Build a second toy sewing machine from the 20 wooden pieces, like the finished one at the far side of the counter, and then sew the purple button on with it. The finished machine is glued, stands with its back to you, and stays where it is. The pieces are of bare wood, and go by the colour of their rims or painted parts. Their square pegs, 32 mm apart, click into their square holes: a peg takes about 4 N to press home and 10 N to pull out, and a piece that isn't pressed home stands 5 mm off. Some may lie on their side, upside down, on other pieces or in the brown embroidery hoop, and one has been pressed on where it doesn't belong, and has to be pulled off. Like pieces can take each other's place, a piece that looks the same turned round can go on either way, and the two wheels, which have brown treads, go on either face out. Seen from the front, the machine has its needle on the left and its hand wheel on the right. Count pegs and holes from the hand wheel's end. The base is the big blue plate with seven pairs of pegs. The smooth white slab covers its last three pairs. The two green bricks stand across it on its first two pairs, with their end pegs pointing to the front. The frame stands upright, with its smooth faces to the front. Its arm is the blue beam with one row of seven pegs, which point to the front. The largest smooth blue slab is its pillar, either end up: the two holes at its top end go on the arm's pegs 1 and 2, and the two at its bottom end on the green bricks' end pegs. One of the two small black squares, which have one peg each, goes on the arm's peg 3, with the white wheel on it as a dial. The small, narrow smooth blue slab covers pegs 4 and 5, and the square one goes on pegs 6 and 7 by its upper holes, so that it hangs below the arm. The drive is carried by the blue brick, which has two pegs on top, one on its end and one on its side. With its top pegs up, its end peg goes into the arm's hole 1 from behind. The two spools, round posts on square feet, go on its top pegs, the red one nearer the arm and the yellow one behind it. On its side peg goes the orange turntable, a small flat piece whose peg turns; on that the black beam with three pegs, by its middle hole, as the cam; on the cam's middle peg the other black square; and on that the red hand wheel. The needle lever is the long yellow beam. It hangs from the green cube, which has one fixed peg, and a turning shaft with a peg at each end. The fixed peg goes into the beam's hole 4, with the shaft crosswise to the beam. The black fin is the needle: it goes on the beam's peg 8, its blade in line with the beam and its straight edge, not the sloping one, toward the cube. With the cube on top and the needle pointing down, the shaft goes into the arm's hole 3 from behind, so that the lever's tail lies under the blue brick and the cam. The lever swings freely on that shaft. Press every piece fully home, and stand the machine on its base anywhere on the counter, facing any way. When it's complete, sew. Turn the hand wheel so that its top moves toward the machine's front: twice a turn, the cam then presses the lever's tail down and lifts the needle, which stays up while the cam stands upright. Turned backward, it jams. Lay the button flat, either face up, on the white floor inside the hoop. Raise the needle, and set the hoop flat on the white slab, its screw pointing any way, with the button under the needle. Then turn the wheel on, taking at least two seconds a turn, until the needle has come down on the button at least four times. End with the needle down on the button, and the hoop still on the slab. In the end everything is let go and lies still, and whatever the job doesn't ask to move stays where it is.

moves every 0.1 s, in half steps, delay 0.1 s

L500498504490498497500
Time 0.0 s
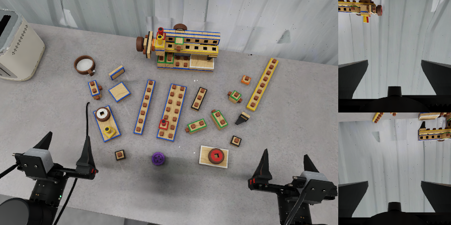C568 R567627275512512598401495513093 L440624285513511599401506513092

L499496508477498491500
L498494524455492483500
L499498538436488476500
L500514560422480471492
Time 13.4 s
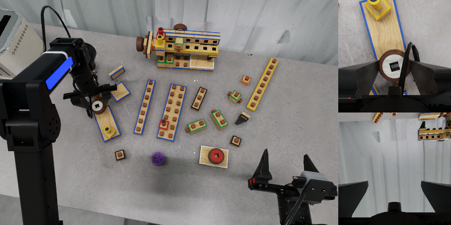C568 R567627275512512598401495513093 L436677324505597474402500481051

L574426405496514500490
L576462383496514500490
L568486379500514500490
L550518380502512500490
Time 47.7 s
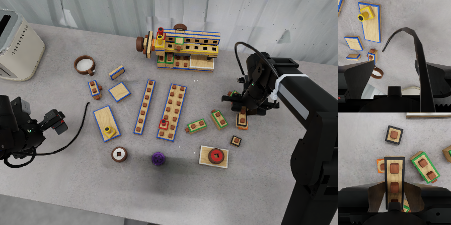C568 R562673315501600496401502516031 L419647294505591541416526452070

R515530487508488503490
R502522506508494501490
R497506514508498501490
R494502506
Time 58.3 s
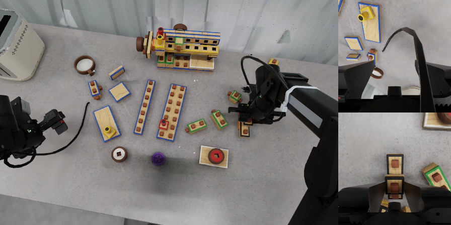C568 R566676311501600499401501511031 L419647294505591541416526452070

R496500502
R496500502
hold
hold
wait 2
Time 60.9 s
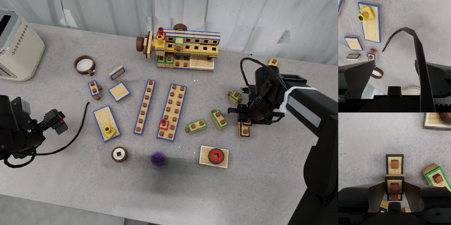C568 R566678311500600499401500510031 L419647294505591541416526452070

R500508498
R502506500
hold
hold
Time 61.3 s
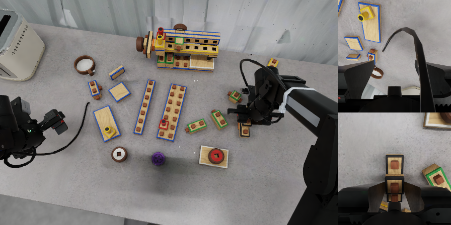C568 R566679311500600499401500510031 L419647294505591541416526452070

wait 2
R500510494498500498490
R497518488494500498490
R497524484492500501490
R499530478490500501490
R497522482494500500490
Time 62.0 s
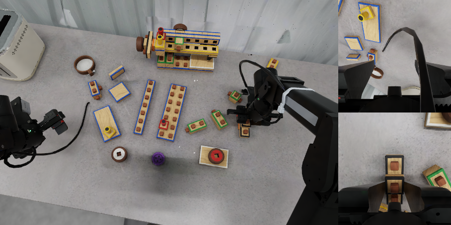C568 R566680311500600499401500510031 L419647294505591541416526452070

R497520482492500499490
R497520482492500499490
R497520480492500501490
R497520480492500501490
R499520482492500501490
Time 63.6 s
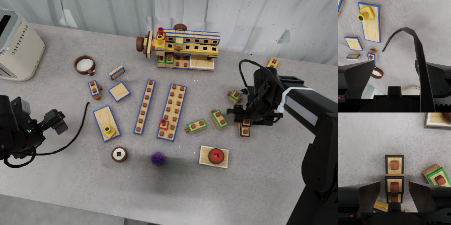C568 R566679311500600499400500510049 L419647294505591541416526452070

R467408482502492500507
R431422452500482500515
R403450424500474500512
R397490401498470498513
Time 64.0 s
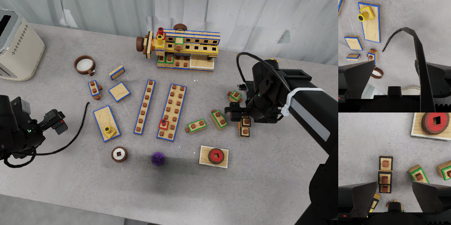C568 R555665303500600500400500499066 L419647294505591541416526452070

R405510398500472498507
R432534416502478500500
R451548429504482500500
R473546462506490500500
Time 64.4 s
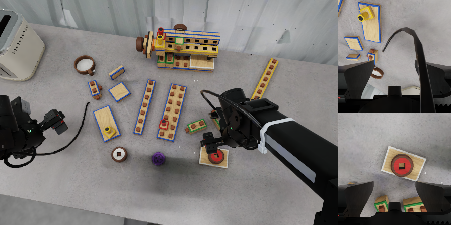C568 R541670285500600497401500483072 L419647294505591541416526452070

R485534487506496500500
R496516506506500500500
R500506504
hold
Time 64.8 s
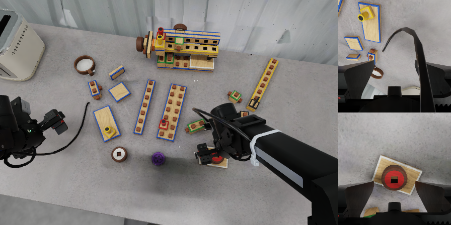C568 R538675282500600498402500479072 L419647294505591541416526452070

hold
hold
hold
hold
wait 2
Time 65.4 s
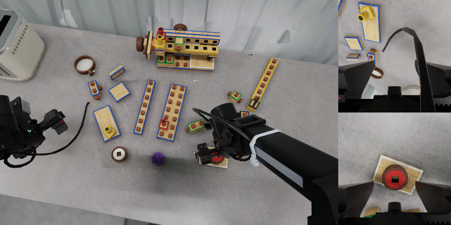C568 R539675282501600499402500480072 L419647294505591541416526452070

R500512500
R498526500
R500538500
R500540500
R500530502
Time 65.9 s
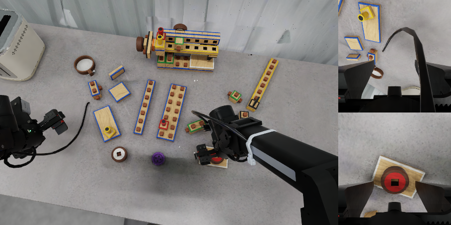C568 R539680282501600499402500480072 L419647294505591541416526452070

R500522500
R502512500500500500460
R502506498500500500460
R502502498500500500460
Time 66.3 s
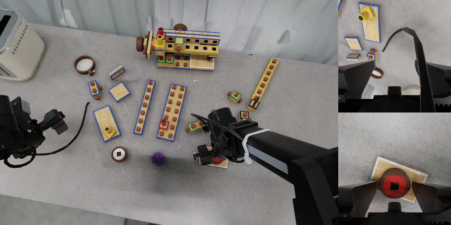C568 R538683282501600499402500480056 L419647294505591541416526452070

R502504498500500500460
R502502498500500500460
R502502498500500500460
hold
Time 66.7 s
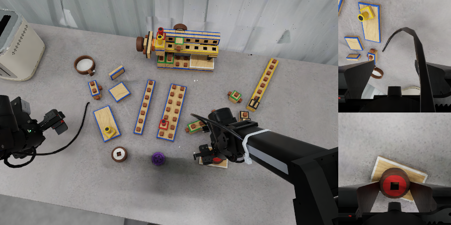C568 R538683282500600500402500480051 L419647294505591541416526452070

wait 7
R500484500
R500466502
R514442529500506500490
R530430556500514500490
R558434582500522500490
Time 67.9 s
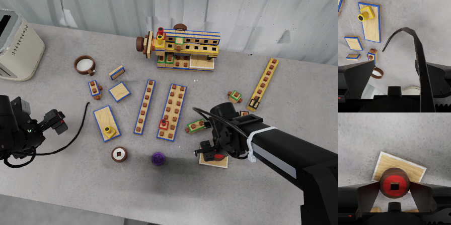C568 R540677286500600500402500482051 L419647294505591541416526452070

R574444589498526500490
R590464582496526500490
R595474572494526500490
R584494553494520500490
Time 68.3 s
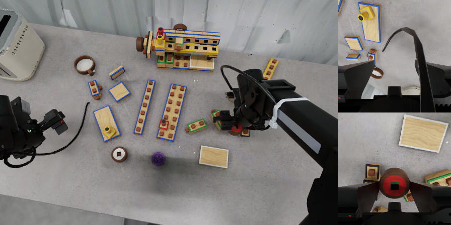C568 R554667305501600502400501501051 L419647294505591541416526452070

R569510538496516502490
R533524516496508502490
R508528503
R494518500
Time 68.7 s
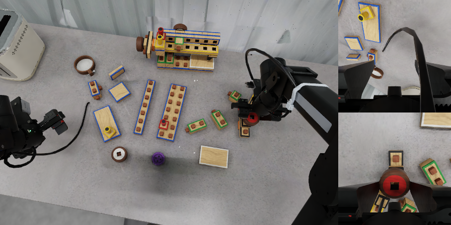C568 R566669311501600500401501511051 L419647294505591541416526452070

R494508502
R494500502
R494500500
R494500500
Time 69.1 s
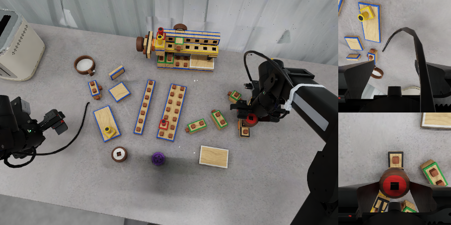C568 R566671311501600500401501511051 L419647294505591541416526452070

R496500500
hold
hold
hold
hold
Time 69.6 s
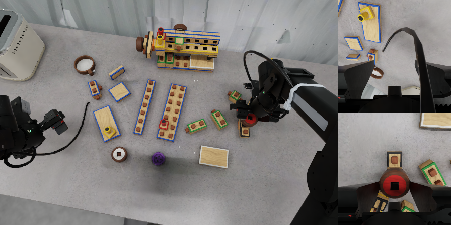C568 R566671311501600500401501511051 L419647294505591541416526452070

R500502498498500502490
R502504496498502504490
R502506496
R502506498
R502504500
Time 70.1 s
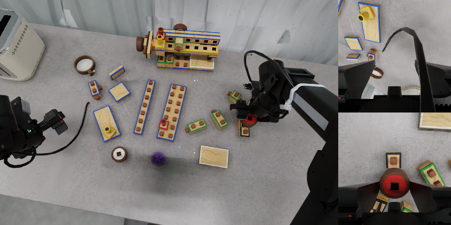C568 R565671311499600499401499511051 L419647294505591541416526452070

R502504500
R502504500
R502504500
R502504500
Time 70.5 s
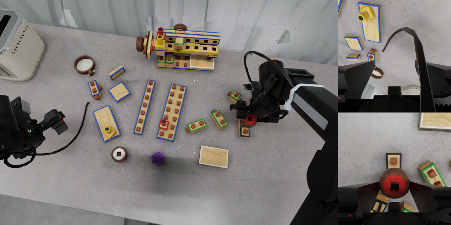C568 R566672311499600499401499511051 L419647294505591541416526452070

hold
hold
R500502500
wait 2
R500502500
hold
R500504500
R500504500
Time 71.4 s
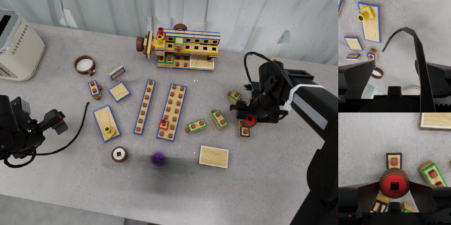C568 R566673311499600499401499511051 L419647294505591541416526452070

R500506500
R500508500
R500506500
hold
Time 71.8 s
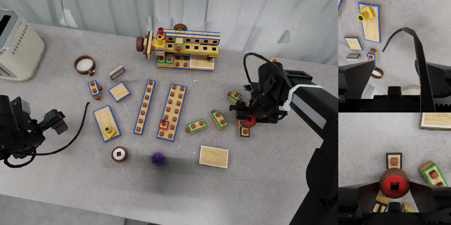C568 R566674311499600499401499511051 L419647294505591541416526452070

hold
hold
R500510494498502500490
R501518488496502500490
R501526484494502500490
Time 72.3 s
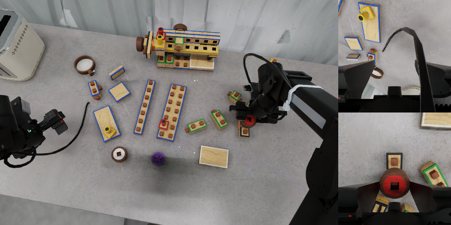C568 R566674311499600500401499511051 L419647294505591541416526452070

R501530480490502501490
R501522484492502501490
R499522482492502501490
R499522482492502501490
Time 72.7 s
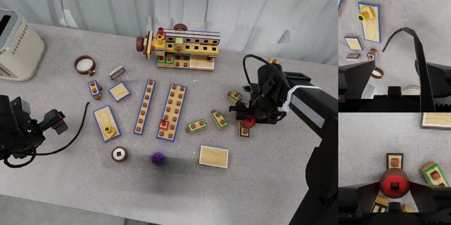C568 R566675311498600500401498511051 L419647294505591541416526452070

R501522482492502501490
R501522482492502501490
R499522482492502501490
R499522482492502501490
R501522482492502501490
R501522482492502501490
R499522482492502501490
R499508492496500500490
R500494504502500500490
R500496502500500500519
R500500500500500500519 L498500500
R500482500500500500518 L507500508500512502500
R500462500 L517500515498524504500
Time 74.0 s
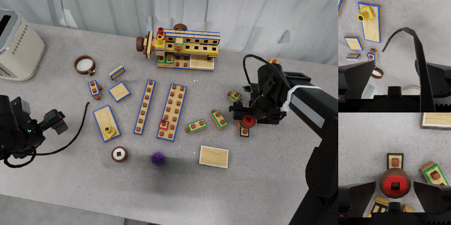C568 R566675311498600499401498512067 L419647294505591541416525453070

R483428515500506506500 L542500533497552508500
R468402528501512512500 L563502544497574512500
R423424547496528528475 L581506549497594514489
R383456556487538541475 L591508548499604514489
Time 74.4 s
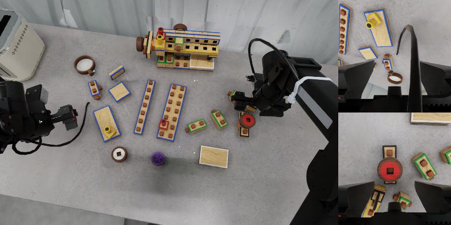C568 R562663316493600501402493516065 L426647301512592536403520483068

R357496552477546550461 L601514543501608512486
R352510540469548548474 L607518539501608510492
R354520528465546544469 L612522531503608510488
R351526522461544543481 L616526524505610508492
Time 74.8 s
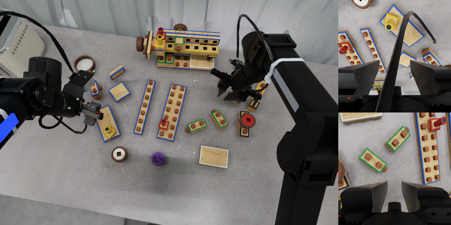C568 R537661327465593495415470542018 L445649310525594524412512547051

R358536507458538537487 L621532514506610504492
R366542497458534533500 L625538508508610499495
R395544487465522520500 L630546495508610497500
R417544485473514514500 L631550487508608495500
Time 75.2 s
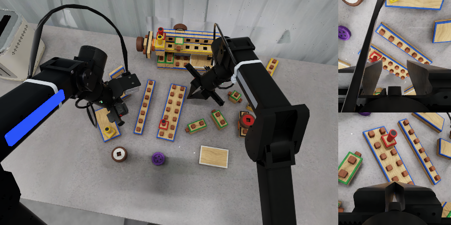C568 R512669329443580484433466566000 L467655315533594508462505592041

R451536489484508505500 L619554476506594494500
R469528492492504503500 L602552471505580492500
R486514497 L567544476502552494500
R496506498 L539536481500528496500
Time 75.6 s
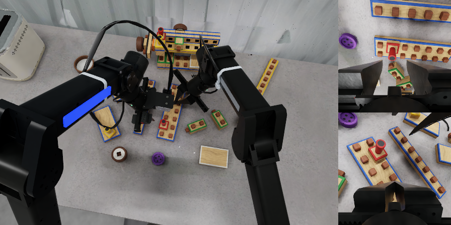C568 R502675327439576480438469572000 L488665312536593494516500599041

R498504498 L515522489498510496500
R500502498 L507512491496504496500
R500502496 L503506490494502498500
L503506490494502498500
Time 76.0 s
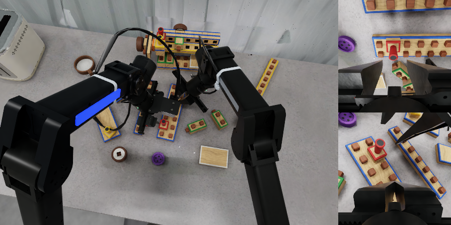C568 R502676327438576480438469572000 L491668312536593493524499597041

L503506490494502498500
L503506490494500498500
L503504490
L504500494
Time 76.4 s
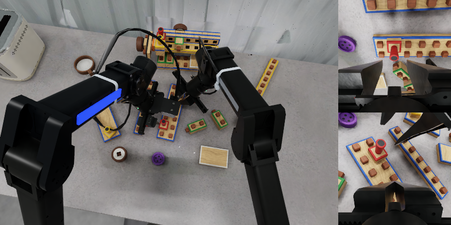C568 R502676327439576479438470572000 L491668312536593491524500597041

L502500496
hold
hold
hold
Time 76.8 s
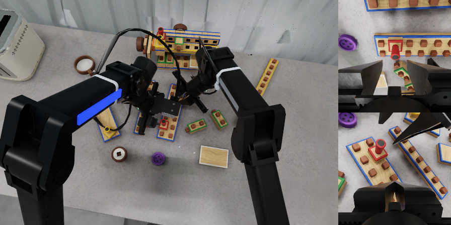C568 R502676326439576479438470572000 L491668311537593490524500597041

R492508499 L506512500
R484518495 L512524497
R476526494 L516534497
R474528496 L516536497
R480520499 L512528501
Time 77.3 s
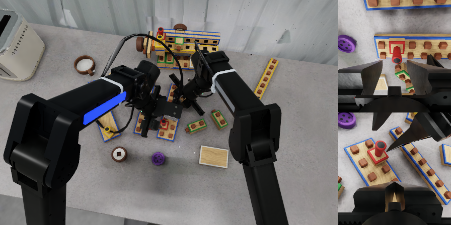C568 R499679325439576478438470572000 L493673310536593489524502597041

R486518501 L510520501
R494512500 L506510504502500500460
R498508502 L502504502502502500460
R502506500 L498502502502500500473
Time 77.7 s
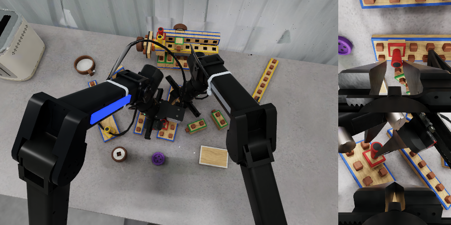C568 R497681325439576479438470572000 L495676310537592490524501597023

R502506502 L498502502502500500483
R502506502 L498502500500500500483
R502506500 L498502500500500500483
R502506500
R502506500
R502504500
R502504500
R502504500
R502504500
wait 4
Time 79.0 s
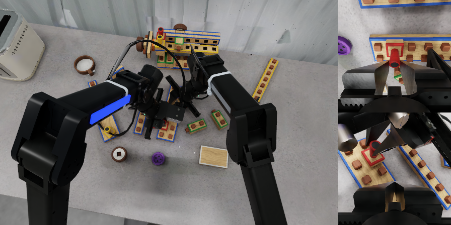C568 R496681325438576479438469572000 L495676310537592490524501597018

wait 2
R506508500500500496500 L500500500
R508514499 L500498502
R516524497499500490500
R524534494499500484500
R532546492499500478500 L500496502
R539558489498498472500 L500494502
R547568487496498468500 L502492502
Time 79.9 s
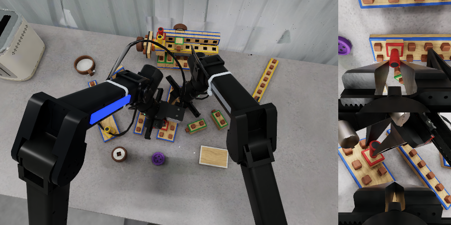C568 R496681325437575479439469572000 L495676310537592490525501597018

R553576484496498464500 L500490502
R557584482495498460500 L500488502
R561588482497496458500 L500486502
R565594480497496454500 L500486502
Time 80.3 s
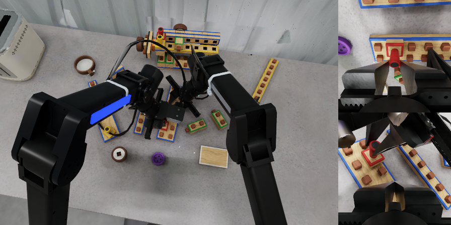C568 R496681325438575479438469573000 L495676310537592490525501597018

R571600479497496452500 L500484502
R573604477497496450500 L500484502
R577606477497496448500 L500482502
R579608477496496446500 L500482502
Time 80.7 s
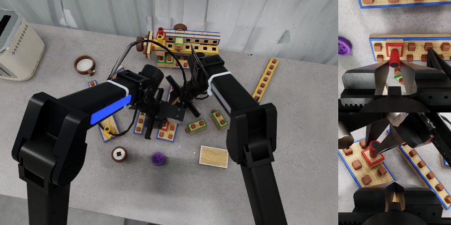C568 R496681325437575479439469572000 L495676310537593490525501597018

R581610477496496446500 L500482502
R581610477496494446500 L500482502
R581610477496496446500 L500482502
R581610477494496444500 L502484500
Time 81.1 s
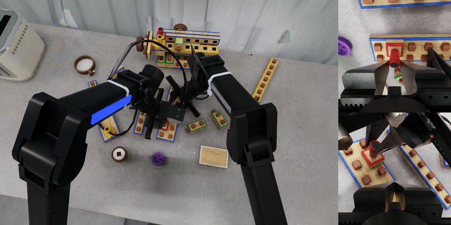C568 R496681325437575479439469572000 L495676310536593490525501597018

R581610477494496444500 L504486500
R581610477496494444500 L504486500
R581610477496494446500 L504492500
R581610477496494446500 L502514498
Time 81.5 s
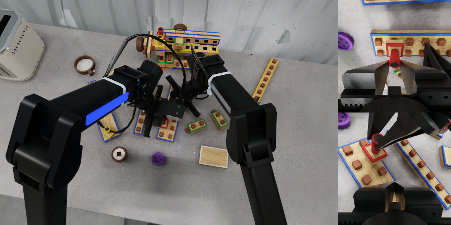C568 R496681325437575479439469573000 L495671310537592491524500597018

R581610477496496444500 L502516496
R581610477496496444500 L504512500
R581610477496496446500 L504506500
R581610477496494446500
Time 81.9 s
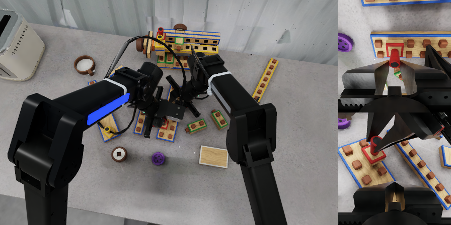C568 R496681325437575479439469573000 L495673310537592490525501597018

R581610477496494446500
R581610477496496444500
R536546492500498474500
R492482507504500504500
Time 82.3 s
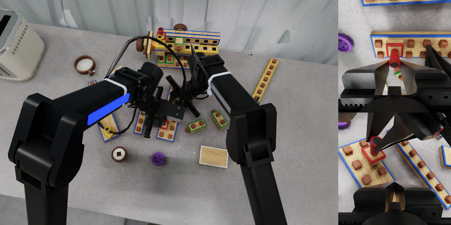C568 R496681325437575479439469573000 L495673310537592490525501597018

R494490502
R498498498
R510486501500498500514 L498484502500498500490
R520472507500498500506 L496468504500496500490
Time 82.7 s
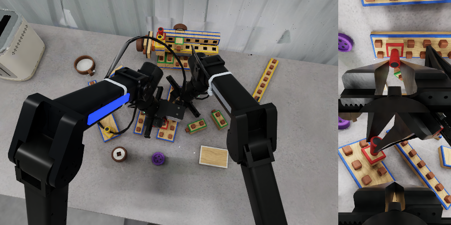C568 R496681325437574479439469573001 L495673310537592490524501597018

R555444516504502498500 L466462530499464508490
R584420527508508497500 L435460554497432514490
R612404531516514493500 L405472574495404518490
R622400528521516491500 L389478580495392518490
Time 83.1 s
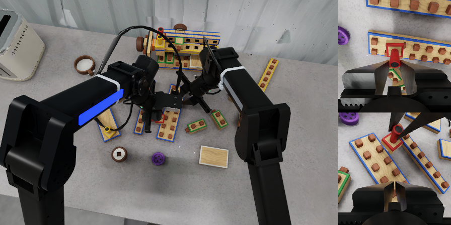C568 R508674328439578482440470574002 L489668315534594498500503600018

R625408512523518488500 L387480578499388514490
R626414502525518486500 L389480574503388510490
R627416488525520484496 L384480568506388506490
R627420478525520484500 L378482562506386506490
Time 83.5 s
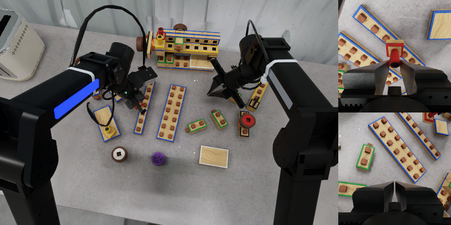C568 R533659328446584499447467578001 L470666329522596516437501578018

R624428460525522482500 L375482556510386501490
R621434448525522480500 L375480554514386499490
R616442432524524476500 L375480548518390497490
R611448422524524474500 L375482542522392497490
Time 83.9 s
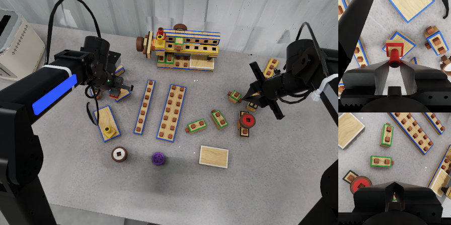C568 R557649318459590516455465582000 L449664338505595530402499520018

R604462409524526472500 L390492531520408499490
R596470403524526472500 L405498524520424499490
R583482396520526471500 L443510514514454501490
R573488397520524471500 L468522506506478504490
